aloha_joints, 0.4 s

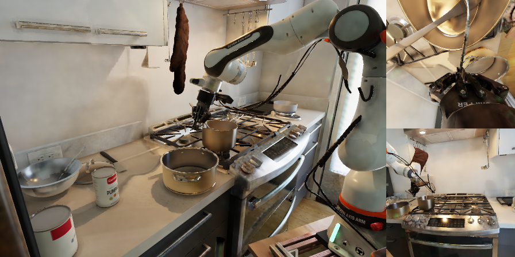R joints 9 4 21 -115 21 129 -80, 502 357 167, -3 36 -93, -99 -12 -2, 10. Camera -367 687 481, 89 -33 -33, -34 -94 1
[0.152, 0.078, 0.373, -2.013, 0.370, 2.244, -1.404, 0.11]

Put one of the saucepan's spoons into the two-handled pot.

[0.158, 0.068, 0.370, -2.030, 0.366, 2.247, -1.394, 0.00]
